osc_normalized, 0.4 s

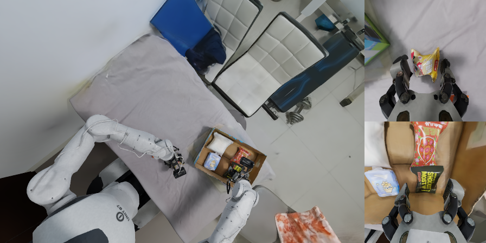R 617 -275 79, 28 11 -95, 41 -91 2, 90. L 358 -15 30, -6 -50 -87, -98 21 -6, 75. Camera 498 86 1146, 5 7 -100, 78 -62 -1

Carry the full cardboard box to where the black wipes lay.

[0.071, 0.059, 0.394, 0.001, -0.003, -0.001, -0.50, 0.006, -0.005, 0.322, -0.002, -0.001, 0.000, -0.25]
